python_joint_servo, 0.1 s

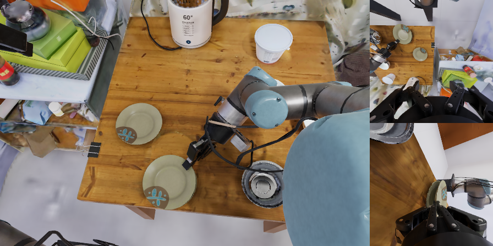R joints 99 -68 118 -100 -49 -51, 310 54 49, -58 57 -58, -41 41 81, 4. L joints 72 -126 111 -102 -82 -17, 370 363 428, 47 -1 -88, -1 100 -1, 87. Camera 83 -6 758, 45 10 -89, 11 -99 -6
right.servo_j([1.725, -1.185, 2.056, -1.753, -0.859, -0.896])
right.gripper.move(0.004)
left.servo_j([1.261, -2.205, 1.944, -1.779, -1.436, -0.292])
left.gripper.move(0.087)

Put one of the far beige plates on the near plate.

right.servo_j([1.734, -1.203, 2.062, -1.789, -0.880, -0.860])
right.gripper.move(0.016)
